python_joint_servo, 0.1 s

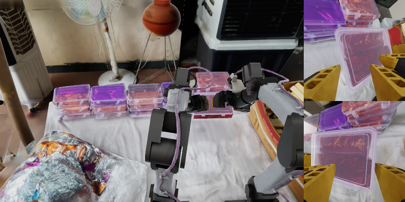R joints -2 80 67 -46 -19 4, 345 -115 187, 50 31 -81, 8 -95 -31, 80. L joints -15 82 61 -31 24 -13, 344 1 184, 45 -53 -72, -30 -85 44, 60. Camera -354 219 855, 74 -4 -67, -5 -100 0
right.servo_j([-0.027, 1.390, 1.171, -0.803, -0.327, 0.071])
right.gripper.move(0.080)
left.servo_j([-0.262, 1.429, 1.067, -0.538, 0.411, -0.219])
left.gripper.move(0.060)

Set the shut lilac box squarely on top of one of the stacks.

right.servo_j([-0.075, 1.448, 1.319, -0.869, -0.379, 0.087])
right.gripper.move(0.079)
left.servo_j([-0.327, 1.524, 1.240, -0.572, 0.436, -0.240])
